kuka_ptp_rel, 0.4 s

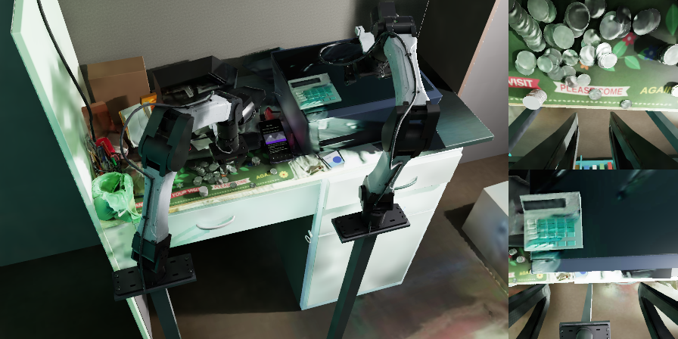R joints -13 77 98 -84 -5 -10, 273 -359 302, 45 -1 -89, -3 -100 0, 98. L joints -47 113 89 -65 0 -52, 253 39 74, 0 0 -100, 8 -100 0, 35. Camera -668 230 1102, 64 -19 -74, -28 -96 0

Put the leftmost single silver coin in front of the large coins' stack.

L: PTP_REL {A1 0.00, A2 -0.04, A3 -0.32, A4 0.29, A5 0.00, A6 -0.02}
L: GRIP(34.1)
